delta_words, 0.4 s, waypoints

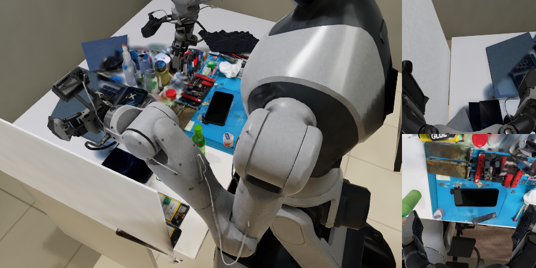R -62 640 829, -11 99 3, 29 0 96, 121. L -307 537 504, -85 24 47, 49 0 87, 121. Camera 868, 0 78 62, 100 0 0

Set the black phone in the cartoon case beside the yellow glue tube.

R right 15 down 5 near 21 tipnear 1 ccw 1 tipright 4 L left 1 up 7 near 1 tipleft 1
